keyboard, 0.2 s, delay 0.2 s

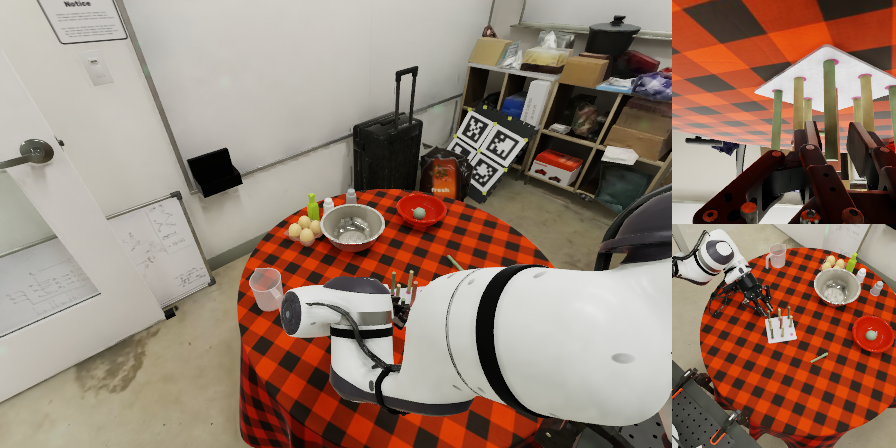R 125 636 481, 62 62 48, -62 1 78, 28. Camera 709, -3 62 78, 100 4 0

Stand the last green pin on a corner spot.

> a1 r17 z12
